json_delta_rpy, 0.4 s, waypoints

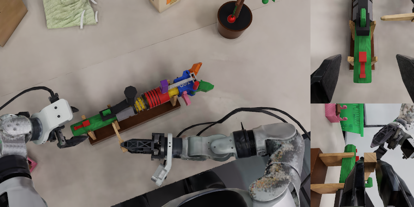R 230 82 129, 36 93 2, 1 -3 100, 12. L 307 169 149, 3 -70 -71, -100 -8 4, 66. Camera 66 65 940, 28 -10 -96, -33 -94 0

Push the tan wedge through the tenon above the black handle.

{"right": {"position": {"x": 6.7, "y": 5.3, "z": 2.4}, "rotation": {"roll": 0.0, "pitch": 0.3, "yaw": -0.2}, "grip": 0.00}, "left": {"position": {"x": 0.2, "y": -0.1, "z": 0.3}, "rotation": {"roll": -0.3, "pitch": 0.0, "yaw": 0.0}}}
